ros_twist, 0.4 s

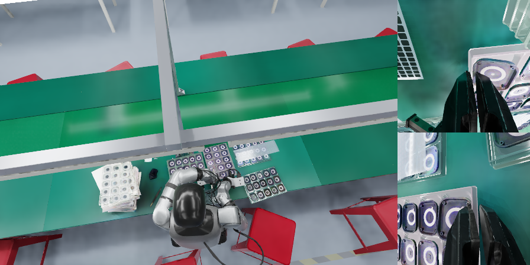R 253 -227 16, 54 -46 -71, -83 -14 -54, 7. L 235 -120 21, 14 -27 -95, 98 18 10, 4. Camera -83 -34 1235, 47 0 -88, -4 -100 -2

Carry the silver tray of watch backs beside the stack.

right_twist: {linear: {x: 0.000, y: 0.000, z: 0.001}, angular: {x: 0.00, y: 0.00, z: 0.00}}
right_gripper: {position: 0.000}
left_twist: {linear: {x: 0.001, y: 0.002, z: -0.001}, angular: {x: -0.01, y: 0.01, z: 0.00}}
left_gripper: {position: 0.000}
